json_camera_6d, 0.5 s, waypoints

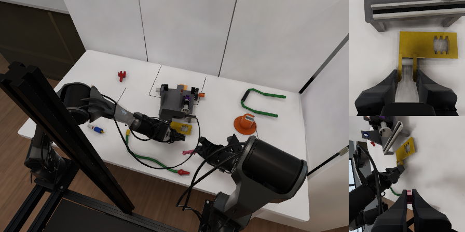R 91 123 771, -56 -12 82, 52 72 45, 9. L -31 82 893, 11 18 98, 97 19 -14, 32. Camera 799, 0 -57 -82
{"right": {"position": [0.091, 0.123, 0.771], "rotation": [0.646, -0.684, 0.339, 0.524, 0.720, 0.455], "gripper": 0.009}, "left": {"position": [-0.031, 0.082, 0.893], "rotation": [0.214, -0.965, 0.151, 0.971, 0.193, -0.140], "gripper": 0.032}}

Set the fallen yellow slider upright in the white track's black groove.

{"right": {"position": [0.091, 0.123, 0.771], "rotation": [0.647, -0.684, 0.338, 0.525, 0.720, 0.453], "gripper": 0.000}, "left": {"position": [-0.032, 0.078, 0.888], "rotation": [0.211, -0.967, 0.143, 0.972, 0.192, -0.135], "gripper": 0.000}}
